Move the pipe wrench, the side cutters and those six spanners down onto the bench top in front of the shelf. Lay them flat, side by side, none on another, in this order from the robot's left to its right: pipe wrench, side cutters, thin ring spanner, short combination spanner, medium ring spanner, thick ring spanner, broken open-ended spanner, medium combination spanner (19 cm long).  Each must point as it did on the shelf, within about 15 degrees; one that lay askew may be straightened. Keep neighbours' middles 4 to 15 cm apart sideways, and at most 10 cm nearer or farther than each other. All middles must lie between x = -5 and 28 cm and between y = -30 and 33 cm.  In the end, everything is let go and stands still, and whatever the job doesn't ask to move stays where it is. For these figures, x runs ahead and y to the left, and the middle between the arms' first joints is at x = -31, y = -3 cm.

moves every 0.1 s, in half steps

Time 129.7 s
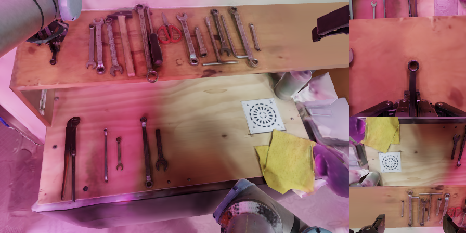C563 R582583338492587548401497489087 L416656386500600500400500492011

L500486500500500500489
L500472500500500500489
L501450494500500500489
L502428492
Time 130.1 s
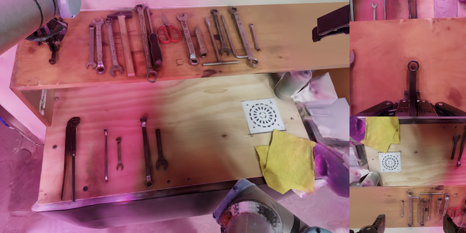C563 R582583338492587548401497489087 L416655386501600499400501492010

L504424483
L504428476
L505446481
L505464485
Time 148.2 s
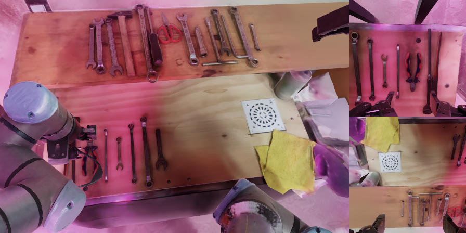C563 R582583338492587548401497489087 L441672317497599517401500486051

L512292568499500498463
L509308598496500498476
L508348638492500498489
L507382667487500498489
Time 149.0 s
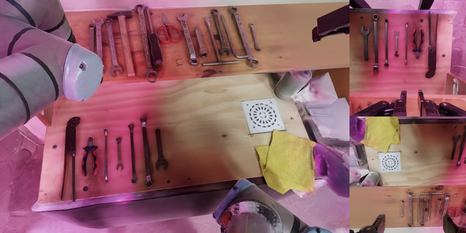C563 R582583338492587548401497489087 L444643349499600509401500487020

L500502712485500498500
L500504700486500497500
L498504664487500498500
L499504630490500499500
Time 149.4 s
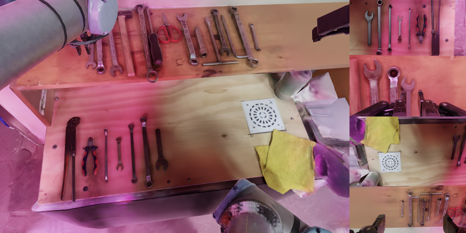C563 R582583338492587548401497489087 L444643376500600502401500487020

L500502587494500499500
L499502552
L499500529
L500500514
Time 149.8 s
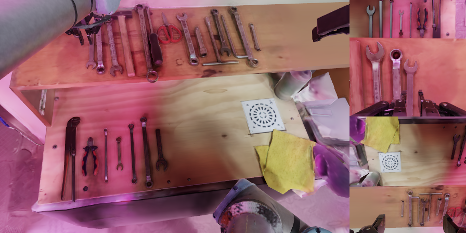C563 R582583338492587548401497489087 L444643384500600500401500487020

L500498507
L499498503
hold
hold
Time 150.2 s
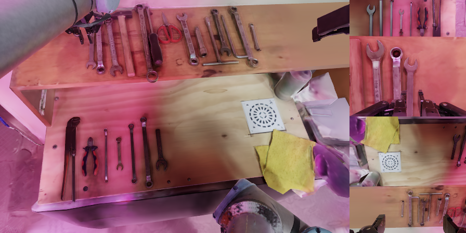C563 R582583338492587548401497489087 L444643384500600500401500487020

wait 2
L501528497
L501556494
L501568494
L501572494
L502560496
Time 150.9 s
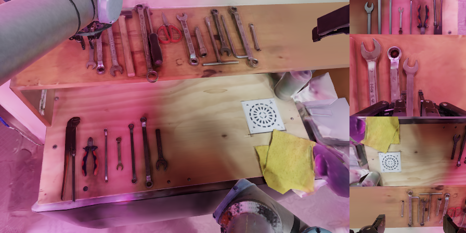C563 R582583338492587548401497489087 L444650384500600500401500487020

L502548496
L501536497
L502528499
L502520499
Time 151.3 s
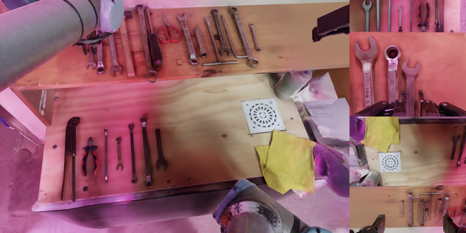C563 R582583338492587548401497489087 L444654384500600500401500487020

L502512499
L502508499
L502506499
L502504499498500501480
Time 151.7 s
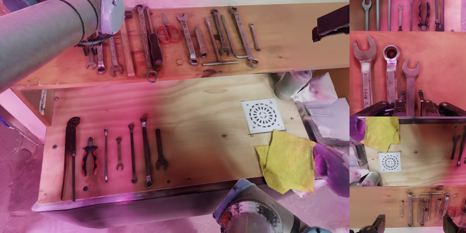C563 R582583338492587548401497489087 L444656384500600500401500487020

L502502499498500501480
L500500500498500501480
L500498500
L498484501500500500488
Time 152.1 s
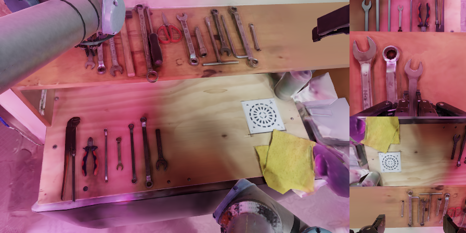C563 R582583338492587548401497489087 L444656384500600499401500487012

L498470501500500500488
L500448496502500499488
L501428490
L503426482
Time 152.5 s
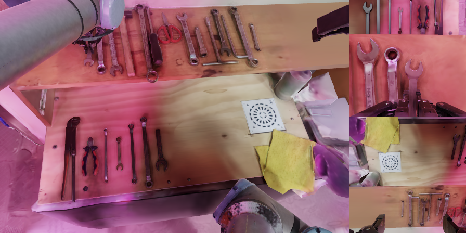C563 R582583338492587548401497489087 L444652383500600499401500487012

L503430475
L503448479
L502464485
L501478490
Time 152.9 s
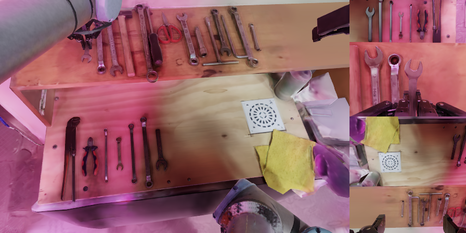C563 R582583338492587548401497489087 L444645381500600500401500487012

L501488494
L501492497
L501496497
hold
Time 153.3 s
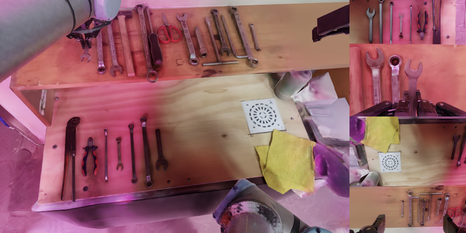C563 R582583338492587548401497489087 L444644380500600500401500487012

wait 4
L512500481
L525500456
L549498413
L570498374
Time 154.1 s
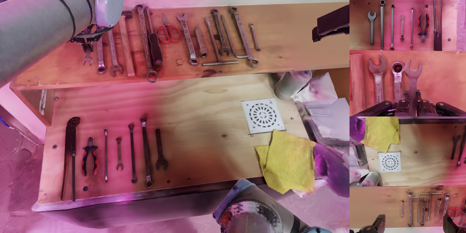C563 R582583338492587548401497489087 L447644375500600500401500487012

L588498339
L601498317
L607498304
L609498296
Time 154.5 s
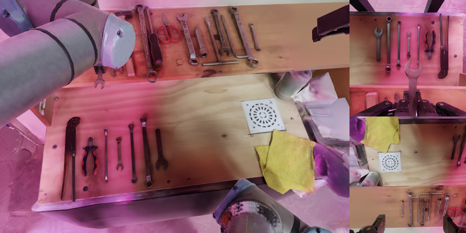C563 R582583338492587548401497489087 L457643358500600500401500487012

L609498293
L609498293
L617516302
L624532310
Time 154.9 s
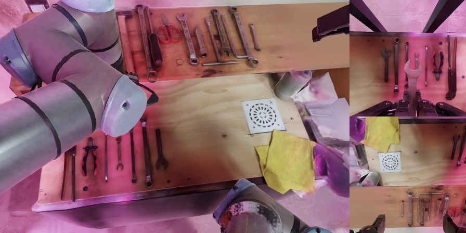C563 R582583338492587548401497489087 L473643330500600500401500487012

L631572348
L638608381
L639642428
L637666462
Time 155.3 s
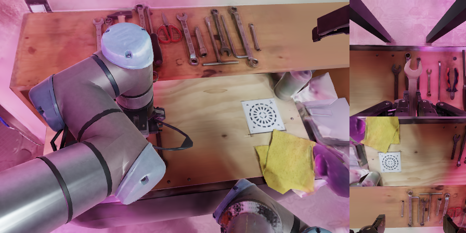C563 R582583338492587548401497489087 L490654315500600500401501487012

L634682488
L633692502
L625698512
L618704519
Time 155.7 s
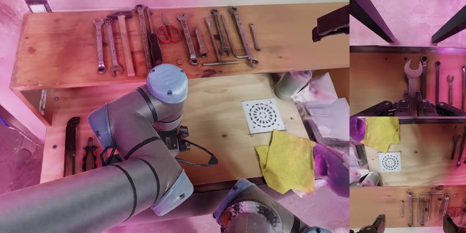C563 R582583338492587548401497489087 L506677315500600500401500487012

L596710532
L574714543
L547702549
L524688551
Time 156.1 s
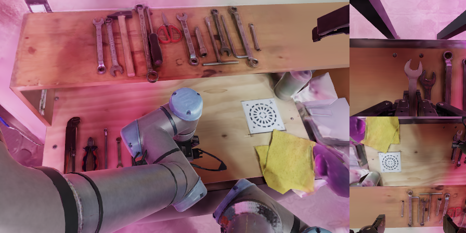C563 R582583338492587548401497489087 L515698318500600500401500487012

L509664544
L501642535
L498616523
L498594515
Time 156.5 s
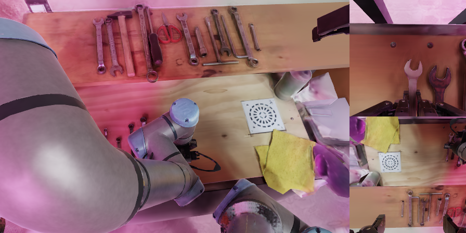C563 R582583338492587548401497489087 L516719324500600500401500487012

L498566508
L499542506
L499524503498498501514
L499512503498498501512
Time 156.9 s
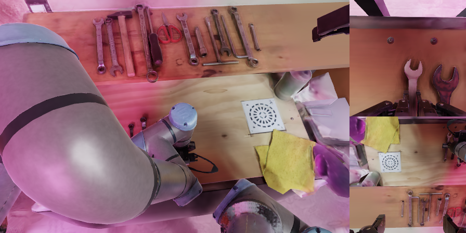C563 R582583338492587548401497489087 L516725324500600500401500487012

L498506501500498500512
L498502501500500500512
L498500501500500500505
hold
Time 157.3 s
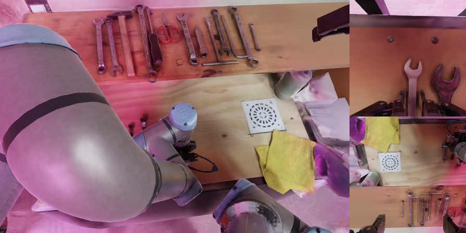C563 R582583338492587548401497489087 L516726325500600500401500486024

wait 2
L499472498
L499446498
L486396492
L471354487
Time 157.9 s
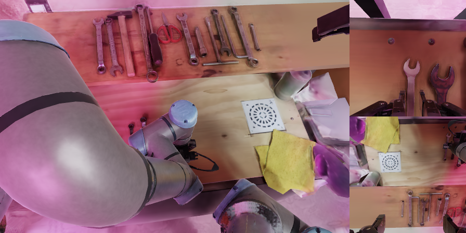C563 R582583338492587548401497489087 L516722324500600500401500486024

L447322479500500500540
L428302474500500500540
L401298470513500502540
L384300469523500502540
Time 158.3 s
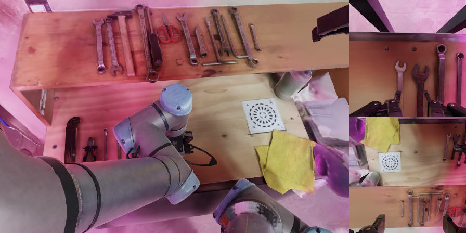C563 R582583338492587548401497489087 L508697322500600501401500487044

L365308468534500505540
L354318466538500505537
L358336468538500505524
L364352471535500504523
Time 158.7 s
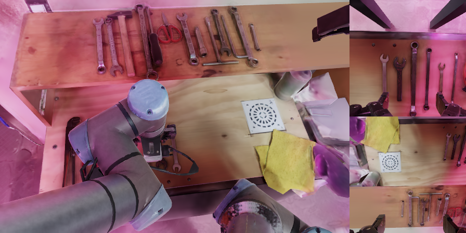C563 R582583338492587548401497489087 L491675318498599515401500487080

L389384477528500504512
L413410481524500504500
L443442488515500502500
L467464492510500501500
